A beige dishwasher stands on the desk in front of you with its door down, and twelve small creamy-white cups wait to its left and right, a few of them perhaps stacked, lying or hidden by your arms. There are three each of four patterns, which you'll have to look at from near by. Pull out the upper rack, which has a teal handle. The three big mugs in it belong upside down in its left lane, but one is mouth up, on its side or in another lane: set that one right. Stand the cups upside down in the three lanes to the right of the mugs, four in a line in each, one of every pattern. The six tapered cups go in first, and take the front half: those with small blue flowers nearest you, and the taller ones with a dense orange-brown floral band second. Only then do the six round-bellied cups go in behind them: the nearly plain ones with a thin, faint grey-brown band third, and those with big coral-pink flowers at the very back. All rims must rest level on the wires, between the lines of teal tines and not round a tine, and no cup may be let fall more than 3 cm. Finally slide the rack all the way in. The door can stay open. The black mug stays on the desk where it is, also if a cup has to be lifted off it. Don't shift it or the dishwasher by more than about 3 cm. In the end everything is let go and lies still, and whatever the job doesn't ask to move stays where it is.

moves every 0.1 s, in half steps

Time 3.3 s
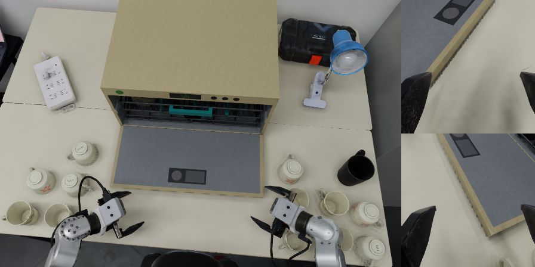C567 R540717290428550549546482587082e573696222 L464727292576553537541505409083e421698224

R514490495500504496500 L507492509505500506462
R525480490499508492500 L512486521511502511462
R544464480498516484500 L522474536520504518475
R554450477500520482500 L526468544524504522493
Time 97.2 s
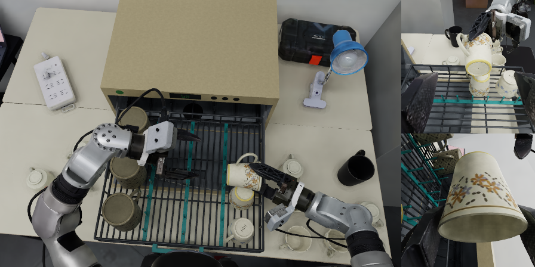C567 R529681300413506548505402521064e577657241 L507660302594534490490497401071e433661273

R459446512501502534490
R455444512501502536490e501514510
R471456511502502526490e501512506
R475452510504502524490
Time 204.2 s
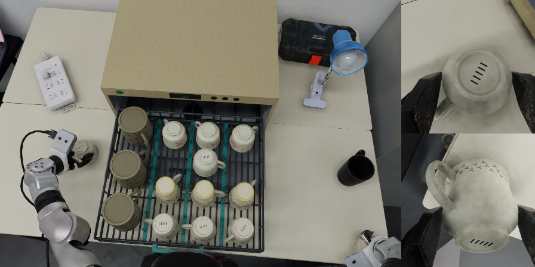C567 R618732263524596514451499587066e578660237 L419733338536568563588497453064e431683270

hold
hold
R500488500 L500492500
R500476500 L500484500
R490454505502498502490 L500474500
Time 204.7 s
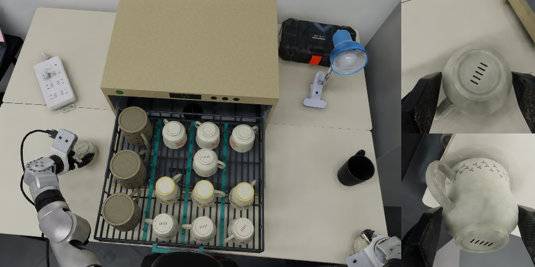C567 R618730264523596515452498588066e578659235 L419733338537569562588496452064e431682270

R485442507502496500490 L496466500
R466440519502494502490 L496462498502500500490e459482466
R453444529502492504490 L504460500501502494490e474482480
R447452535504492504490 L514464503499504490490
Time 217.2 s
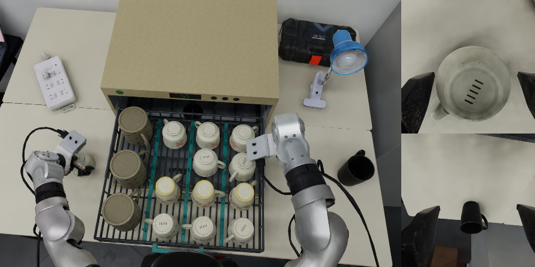C567 R556688310525597502492500600074e551640265 L419737328528590533582496442078e431679270

L498510502e524506518
L496506500
L494502499498498500470
L500500500500500498470
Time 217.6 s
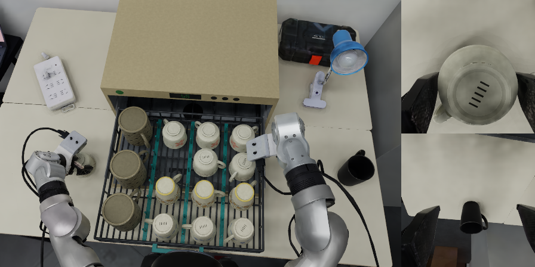C567 R556688310525597502492500600074e551640265 L418738328527590533582496443066e433680272

L500500500500500498481
L498500500500500500483
L498500500500500500483
L500500500500500500483
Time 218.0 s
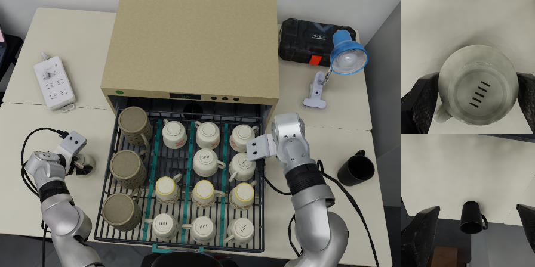C567 R556688310525597502492500600074e551640265 L418738328527590533582496443065e434680273

hold
hold
hold
hold
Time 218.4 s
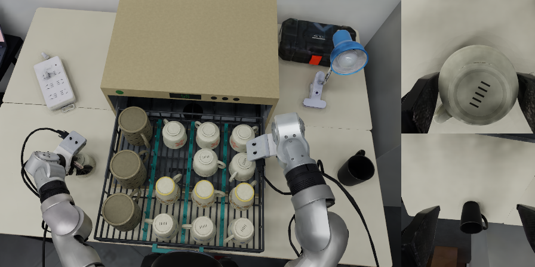C567 R556688310525597502492500600074e551640265 L418738328527590533582496443065e434679273

L502490500
L502480500
L498464500
L496452500
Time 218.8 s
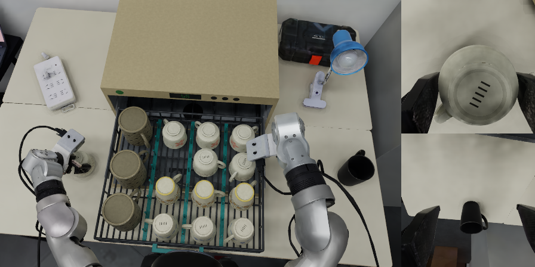C567 R556688310525597502492500600074e551640265 L417734328527590533582496443065e432677272

L505430510506508499490
L516414521508516495490
L518392524512522497490
L518386518510522499490
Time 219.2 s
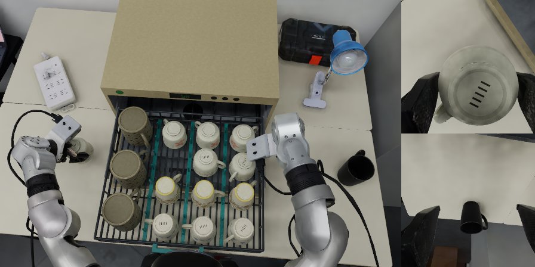C567 R556688310525597502492500600074e551640265 L422717332534587536576497435065e431670272

L535388509508524499490
L553390509506526499490
L560412502504522502490
L566432500502520502490e497468492
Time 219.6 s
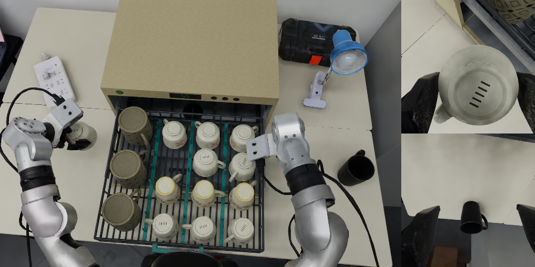C567 R556688310525597502492500600074e551640265 L431698334540585535566500425065e432661272

L580440492500522502490
L604434494500526502490
L602444490500526502490
L591462487500522502490
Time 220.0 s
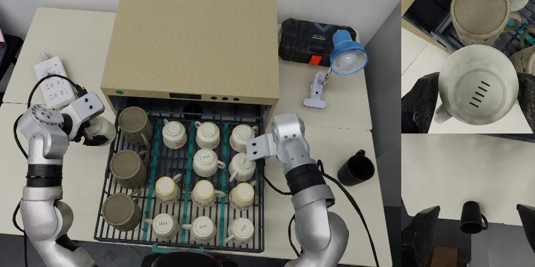C567 R556688310525597502492500600074e551640265 L447688332544585529554500416065e432656271

L583474488500520502490
L562480492500514502490
L564484492502516502490
L571488487500520502490
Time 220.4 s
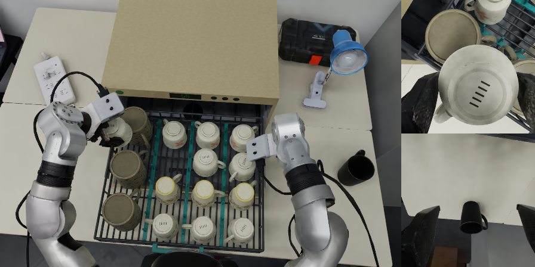C567 R556688310525597502492500600074e551640265 L458686329544587523546500411065e434654272

L587488484500524502490
L567488490502520500490e518480504
L563498486502520500490e514484503
L567510484500526502490
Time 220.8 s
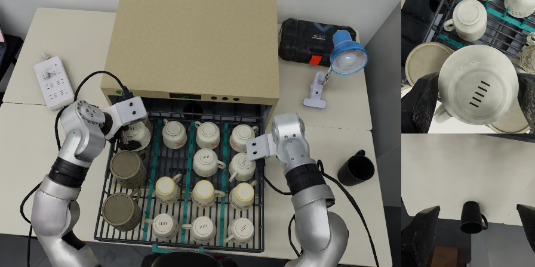C567 R556688310525597502492500600074e551640265 L469686326545588517534500406065e437652273

L578518478498530504490
L574524479498534504490
L562528480498532502490
L551528483500530502490
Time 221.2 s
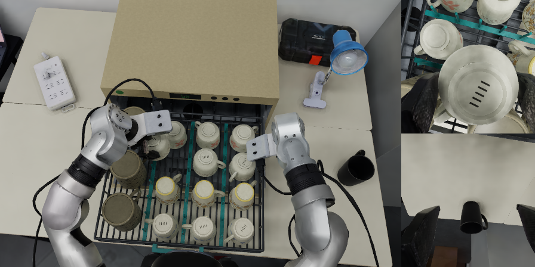C567 R556688310525597502492500600074e551640265 L481692321544590505516497401065e441653275

L535512489502520500490
L527510491502518500490
L522512494502516500490
L522516494502516500490
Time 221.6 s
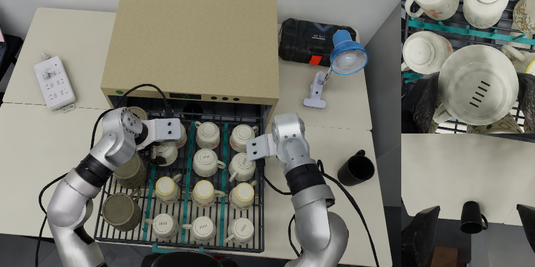C567 R556688310525597502492500600074e551640265 L484696319543590499505496400065e442655276

L518512496504514500490e504496500
L516508496504512500490e504492500
L514504497502510498490
L512502499502508498490
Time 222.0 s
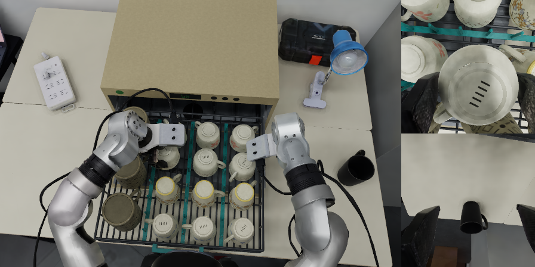C567 R556688310525597502492500600074e551640265 L485699317541591496499496400065e442655276

L514500501504510498490
L514504499502510498490
L512502501504508498490
L508496503504504496490
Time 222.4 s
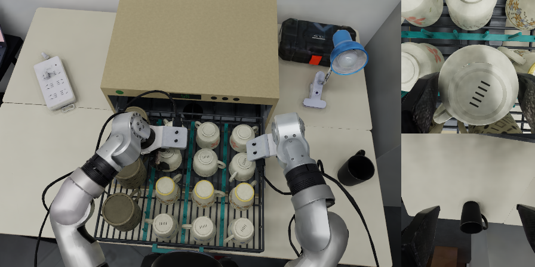C567 R556688310525597502492500600074e551640265 L486701316541591493494495400065e443655277

L506492503
L506490503
L507490505
L507490505
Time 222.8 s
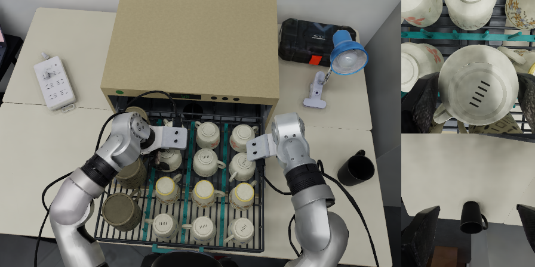C567 R556688310525597502492500600074e551640265 L487701316541591493494495400065e443656277

L507490505
L504492504
L502496502
hold
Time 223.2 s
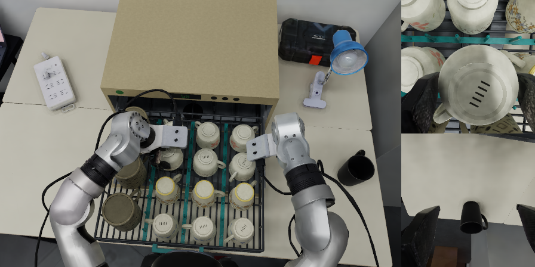C567 R556688310525597502492500600074e551640265 L487700317543590494494497400065e443656277

hold
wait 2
L500518500
L502536500498500502490
L502548498
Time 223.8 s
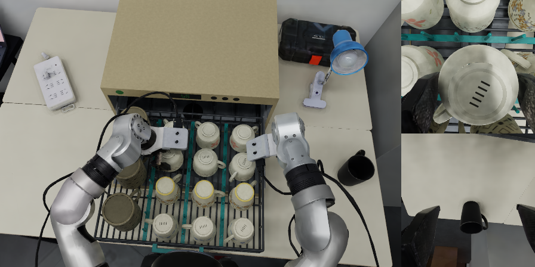C567 R556688310525597502492500600074e551640265 L487704317542591494494496400065e442657277

L502544498
L500538498
L500526500
L500520500
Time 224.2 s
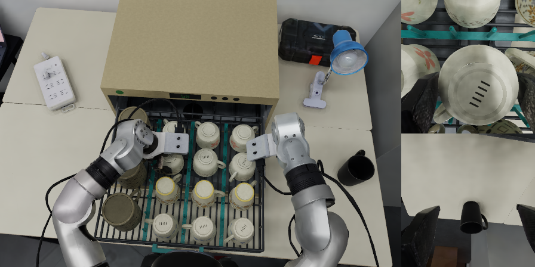C567 R556688310525597502492500600074e551640265 L487710317542591494494496400065e442660278

L500520500
L502520498
L502520498
L502512498
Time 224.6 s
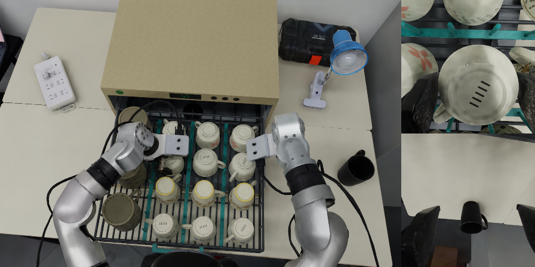C567 R556688310525597502492500600074e551640265 L487713317542591494494496400065e442662278

L502512498
L500514498
L500514498
L500510498
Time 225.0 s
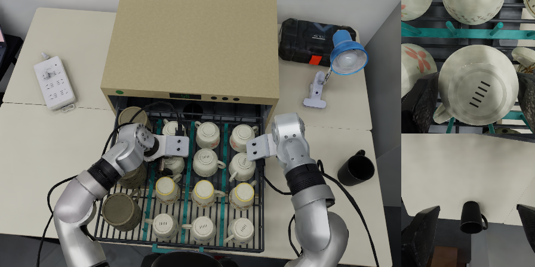C567 R556688310525597502492500600074e551640265 L487714317542591494494497400065e442662278

L500510496498500500514
L500508496498500500509
L500508496498500500506
L500506496
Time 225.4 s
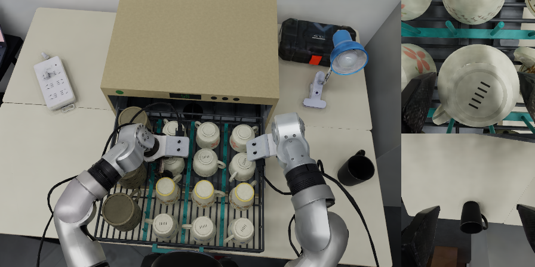C567 R556688310525597502492500600074e551640265 L487715317542591495494497400074e441663278

L500506496
L500504496
hold
hold
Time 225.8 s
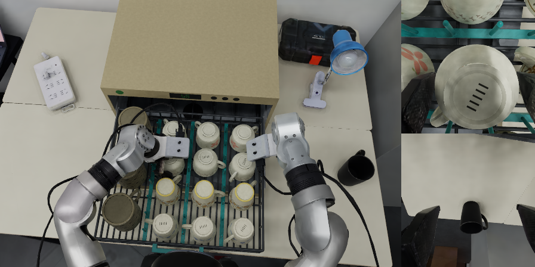C567 R556688310525597502492500600074e551640265 L487715317542591494493497400074e441663278

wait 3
L500488500
L498476500
L498452500
L498434502
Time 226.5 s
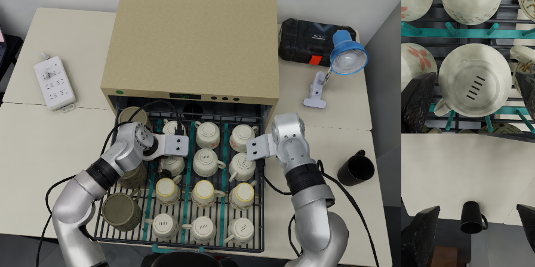C567 R556688310525597502492500600074e551640265 L487711316541591494493497400074e440661277

L493422489505498491500
L484420477510496483500
L480422458517500470470
L489426449523506464470
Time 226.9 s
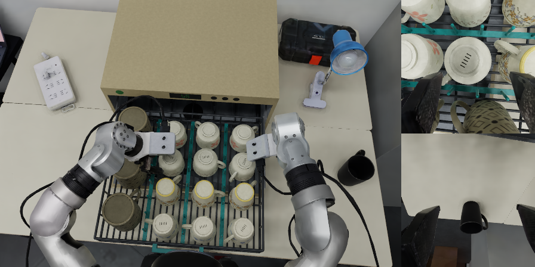C567 R556688310525597502492500600074e551640265 L482698313551586502498504400055e432656270

L491434445528512461482
L499440444530516461500
L499446448533518463500
L501448450535520463500
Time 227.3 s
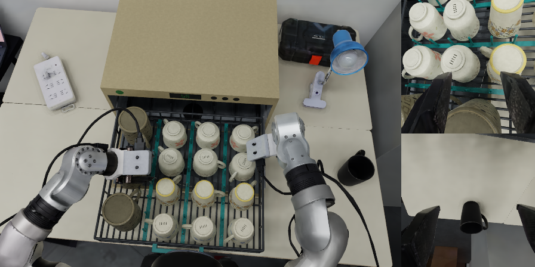C567 R556688310525597502492500600074e551640265 L479689305568572513496521402045e420656256

L502454454535520465500
L504456453537520464500
L504460455537520466500
L502464454537520466500
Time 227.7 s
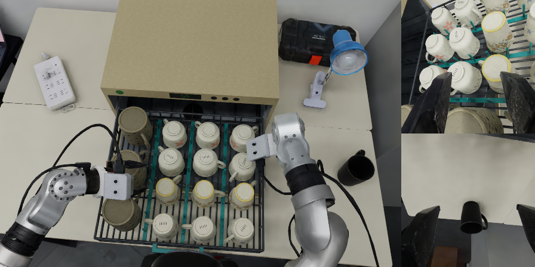C567 R556688310525597502492500600074e551640265 L477682298581555519493542409045e416655242

L500474454535520467500
L498478454535520467500
L496484454537520466500
L494490454537518468500
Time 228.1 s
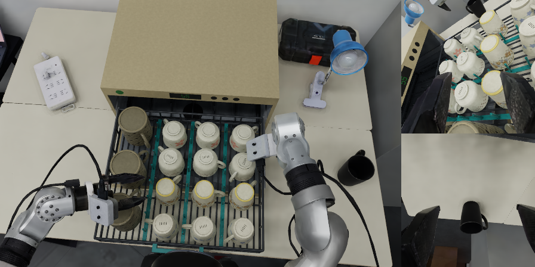C567 R556688310525597502492500600074e551640265 L477678290592535519494561421045e416654236

L490496455537516470500
L489500453535514471500
L490506455532512475500
L492512457526512477500
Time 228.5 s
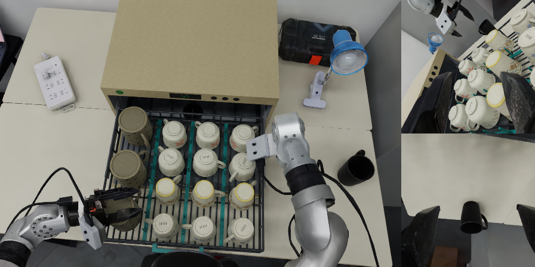C567 R556688310525597502492500600074e551640265 L475677283597514518500578437045e416655237

L492516463521510484500
L493518467517508486500
L493518469517504488500
L493522469515504491500
